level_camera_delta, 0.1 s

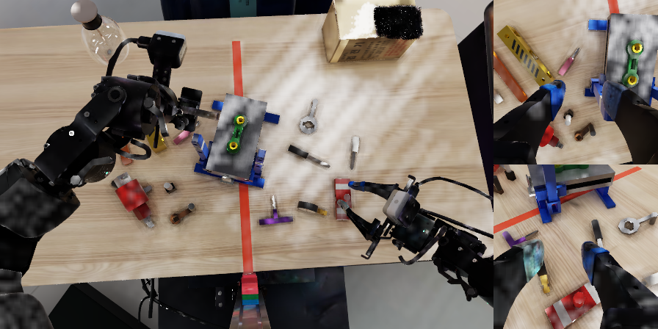R 188 631 87, -77 35 54, 57 -1 82, 32. L -110 543 226, 10 92 39, 98 -1 -22, 34. Camera 750, 1 98 22, 100 -1 0

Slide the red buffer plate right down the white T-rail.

R526528486498509498500 L500500500500500500499
